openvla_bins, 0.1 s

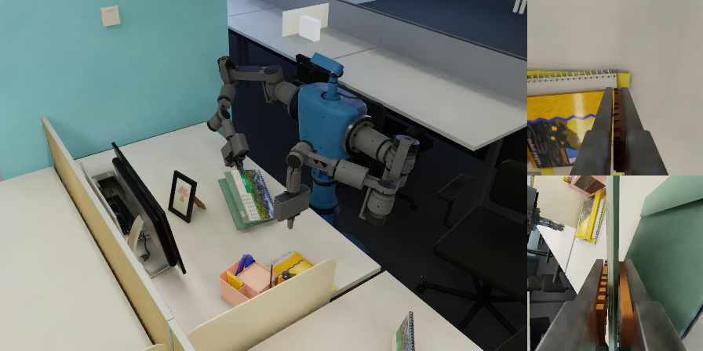R -92 -13 1965, 28 87 -41, -56 49 66, 5. L 98 184 1743, -2 80 59, 80 -34 49, 0. Camera 1269, 0 -83 -56

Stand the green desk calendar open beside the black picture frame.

128 128 128 128 128 128 0 128 128 128 129 128 128 0
